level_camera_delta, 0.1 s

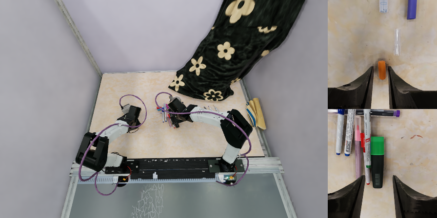R 55 914 446, -20 86 47, 94 4 33, 50. L -228 944 428, -20 82 53, 89 -6 44, 25. Camera 963, -3 87 50, 100 3 0

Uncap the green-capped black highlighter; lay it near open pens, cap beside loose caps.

R501502501501502498499 L493513486491500504501
